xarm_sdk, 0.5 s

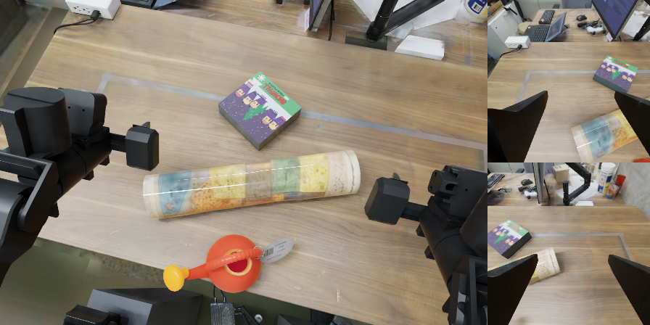R 357 -252 285, 78 -1 -63, -2 -100 0, 86. L 357 250 286, 78 1 -63, 1 -100 -1, 86. Camera 153 -17 765, 35 9 -93, 23 -97 -1
right.set_servo_cartesian([356.7, -252.4, 284.6, -179.8, -51.1, -1.2])
right.set_gripper_position(850)
left.set_servo_cartesian([357.4, 250.2, 286.0, -179.5, -51.1, 0.4])
left.set_gripper_position(850)

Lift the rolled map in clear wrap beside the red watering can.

right.set_servo_cartesian([386.7, -235.0, 265.5, -173.7, -43.2, -3.7])
left.set_servo_cartesian([347.0, 252.1, 255.5, -190.8, -39.5, 18.2])
